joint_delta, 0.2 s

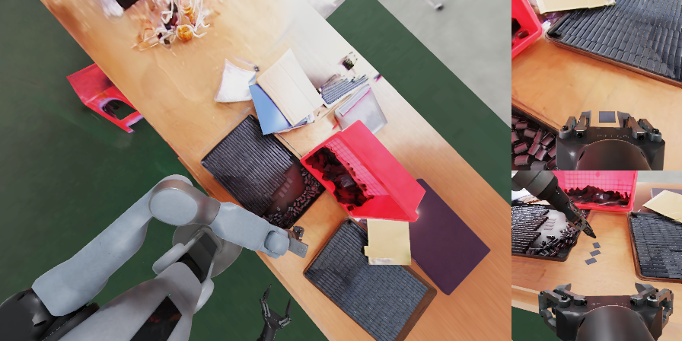R joints -117 70 69 135 26 -29 -29, 299 -329 105, 78 22 -59, 26 -96 -1, 103. L joints 151 88 -93 -75 -107 26 -14, 537 -239 52, 31 -51 -80, -86 -51 -1, 44. Camera 516 109 829, 7 6 -100, 76 -65 1

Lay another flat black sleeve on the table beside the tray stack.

L463461505465513528539501
